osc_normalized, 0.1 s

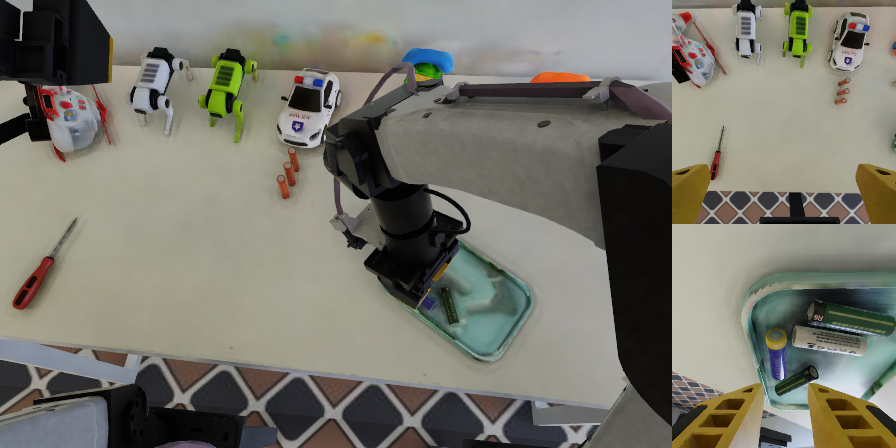R 209 -77 44, -20 -27 -94, 82 -57 0, 28. L 276 274 312, 45 -1 -89, 1 -100 2, 94. Camera 36 -1 545, 44 7 -89, 9 -100 -4

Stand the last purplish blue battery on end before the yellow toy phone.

[-0.001, 0.001, -0.025, 0.000, 0.000, 0.000, 0.41, 0.000, 0.000, 0.000, 0.000, 0.000, 0.000, -1.00]
